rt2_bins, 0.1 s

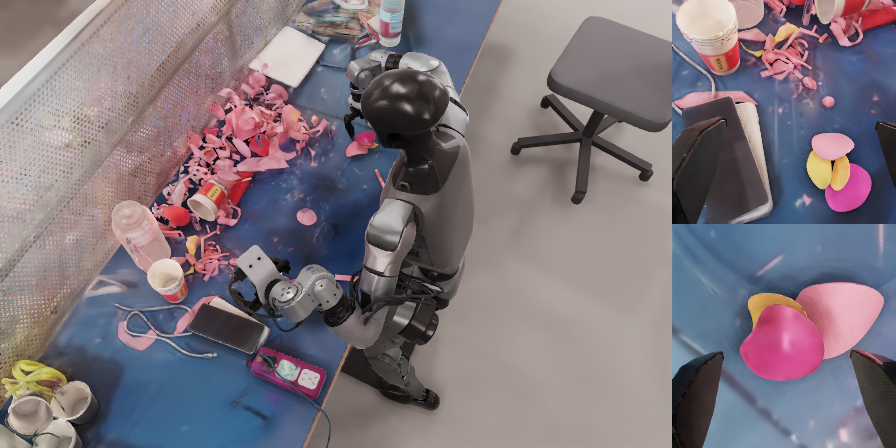R 231 -257 46, -19 13 -97, 62 79 -1, 70. L 220 289 178, 77 -29 -58, -32 -95 5, 82. Camera -163 660 1158, 25 -48 -84, -89 -46 -1

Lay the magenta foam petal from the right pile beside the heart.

0 128 127 124 128 128 128 39 128 128 128 128 128 128 0
